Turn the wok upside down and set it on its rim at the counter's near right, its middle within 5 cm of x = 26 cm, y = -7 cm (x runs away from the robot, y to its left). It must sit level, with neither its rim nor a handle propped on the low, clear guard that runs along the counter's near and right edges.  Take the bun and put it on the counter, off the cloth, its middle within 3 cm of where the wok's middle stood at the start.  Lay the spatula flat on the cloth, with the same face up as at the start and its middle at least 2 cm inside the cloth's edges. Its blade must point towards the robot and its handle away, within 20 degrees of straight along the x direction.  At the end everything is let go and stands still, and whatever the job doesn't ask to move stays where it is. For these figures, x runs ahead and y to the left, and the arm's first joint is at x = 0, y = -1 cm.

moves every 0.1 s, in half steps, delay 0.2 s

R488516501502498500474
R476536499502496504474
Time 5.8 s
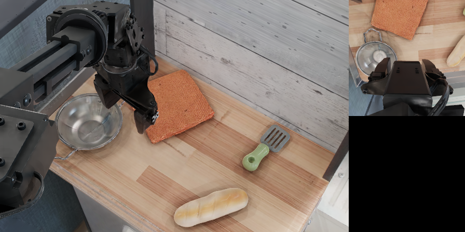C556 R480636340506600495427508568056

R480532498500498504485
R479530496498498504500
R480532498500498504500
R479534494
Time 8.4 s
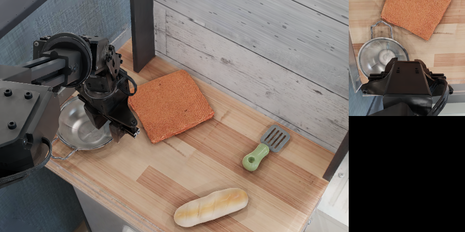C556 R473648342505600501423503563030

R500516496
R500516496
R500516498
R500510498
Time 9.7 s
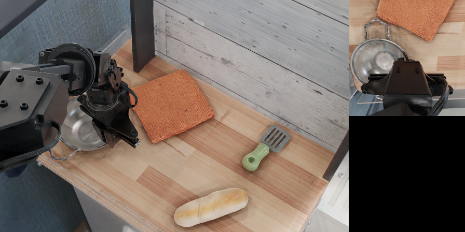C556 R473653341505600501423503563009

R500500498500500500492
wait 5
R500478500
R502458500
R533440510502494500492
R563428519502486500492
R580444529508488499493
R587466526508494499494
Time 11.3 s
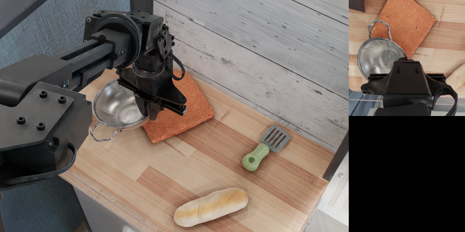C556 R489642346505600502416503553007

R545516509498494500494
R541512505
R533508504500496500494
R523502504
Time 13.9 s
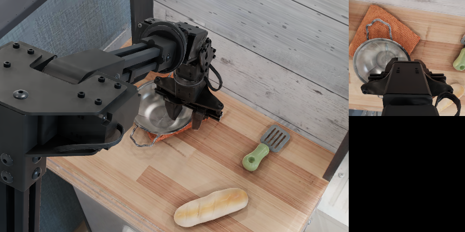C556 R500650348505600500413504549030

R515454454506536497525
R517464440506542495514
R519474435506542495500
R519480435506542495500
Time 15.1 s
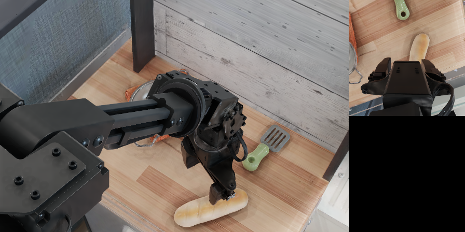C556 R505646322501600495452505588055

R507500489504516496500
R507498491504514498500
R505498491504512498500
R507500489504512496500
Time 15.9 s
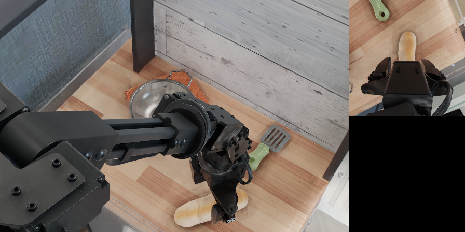C556 R506649318502600496466505594055

R502492502
R502494502
R502494502
R502492502
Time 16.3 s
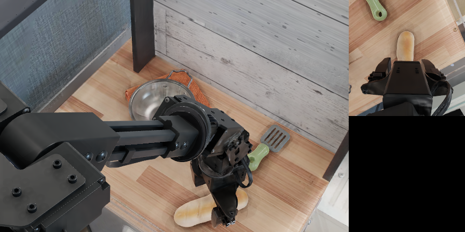C556 R506649317502600496466505594055

R500492502
R500494502
R500496502
hold
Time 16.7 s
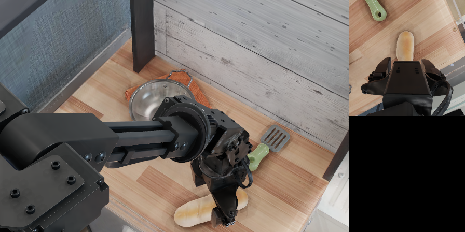C556 R507649317503600496467505594055

hold
hold
hold
hold
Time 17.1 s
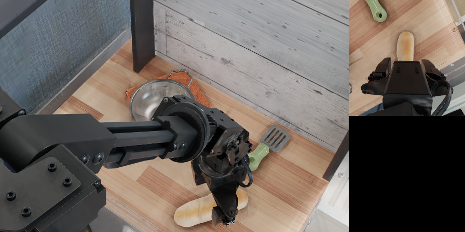C556 R507649317503600497467504594055

R500514500
R498526502
R496532500
R494532499
R494524497494500505500
R491528493493500507500
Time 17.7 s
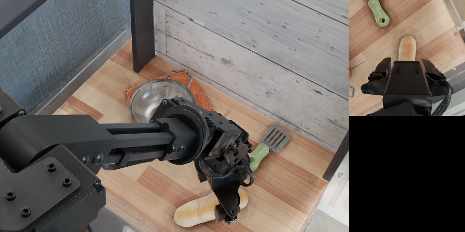C556 R508650319507600501468501595055

R491528495495498507500
R492532497494498505500
R491532495494498505500
R491532493494498505500
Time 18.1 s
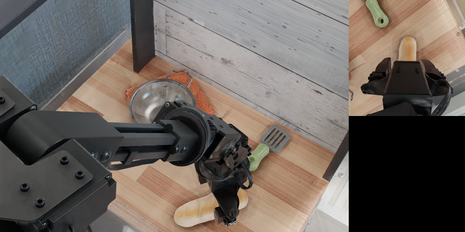C556 R508652319507600501469501595055

R491526495494498505500
R491520495494498505500
R493516495494498505500
R493514495494498505500
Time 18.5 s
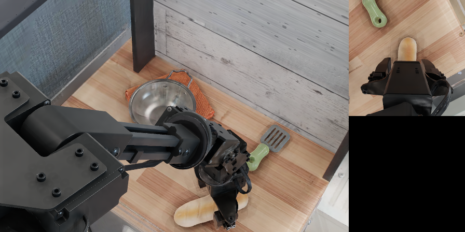C556 R508654319507600501470501595055

R494514497494498505500
R494516497494498505500
R493512495494498505500
R496506498498498502460
R498502500500498500460
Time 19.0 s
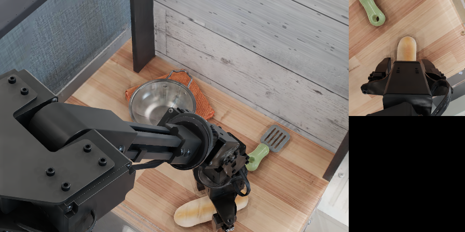C556 R507656318505600499469502595055

R500502500498500500460
R500500500500500500472
R500500500500500500472
R500502498500500500472
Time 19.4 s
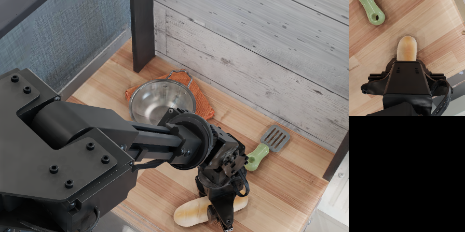C556 R507656318505600499469503595029

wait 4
R500480500
R502462500
R494430505500494500490
R487404510502488498490
R473408525509486493490
R458428535511484491490
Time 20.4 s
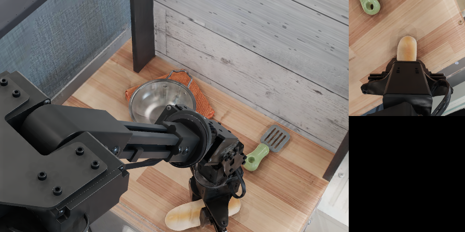C556 R504652316498600493468506595028

R451446532507486493490
R444462535506486495490
R438474537506486495490
R436482537506484495490
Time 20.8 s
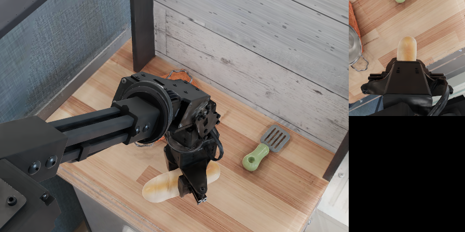C556 R496641321501600496461504592028

R436484539504482496490
R437484545504484498490
R439484545504484498490
R443488551506484497490
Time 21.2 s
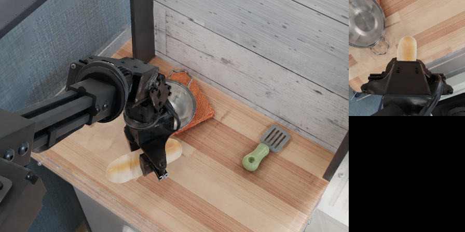C556 R484640328502600496454504589028

R446492554504484498490
R450496554500486498490
R453518550498486500490
R455534547500484500490
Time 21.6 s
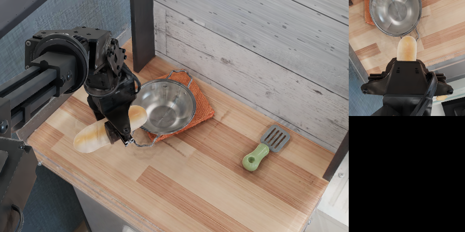C556 R473637338503600501447501585028

R460538541500488498490
R473540529500494498490
R486542518
R493540511
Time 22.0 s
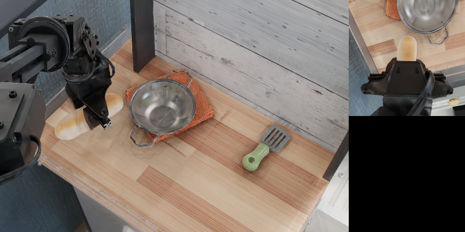C556 R466644345503600499440502580028

R497530508
R499522508
R499512506
R499510506
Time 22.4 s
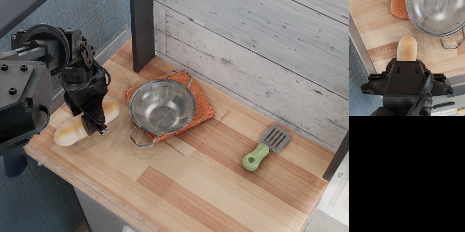C556 R464651347503600498439503580028

R501510506
R500512504
R500512504
R500512504
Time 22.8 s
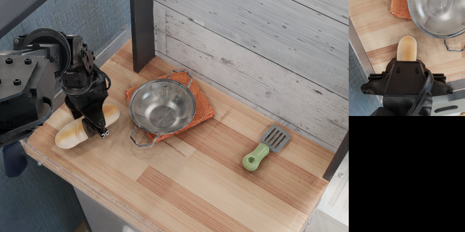C556 R464654348503600499439503580028

R500510504
R500504504
hold
R500498504504500500519
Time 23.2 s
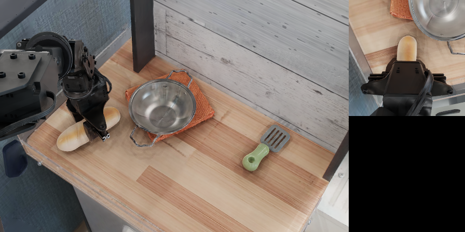C556 R464656348503600499439503579028

R500498504504500500519
R500498502502500500516
hold
hold
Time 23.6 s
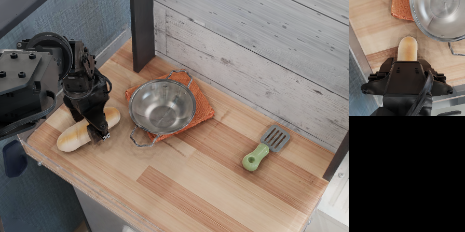C556 R464656349503600500439502579045

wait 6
R502470500508500499500
R502440498516500500500
R511440473518498498509
R519442456520496498509
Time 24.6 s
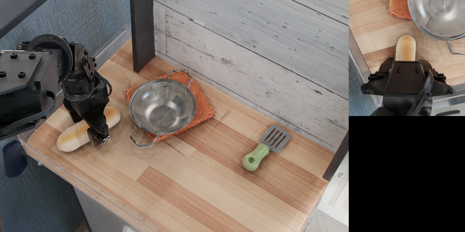C556 R464656347503600499439503579046

R517464468512498499505
R517476486520490496500
R517484492529480493500
R521486486533480492500
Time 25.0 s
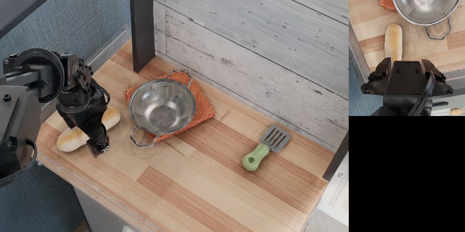C556 R465649340504600508436496577055

R523484489537484492500
R523484491539488490500
R523486493539492490500
R524486495537494486500
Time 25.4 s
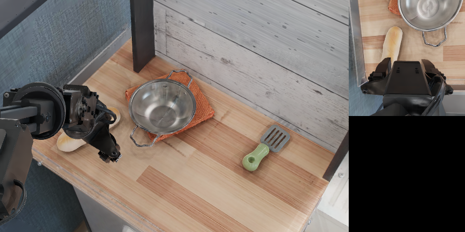C556 R468649338508595531424486563055

R528488495536498482500
R526488495534496476500
R526488495529498475500
R526490497527500473500
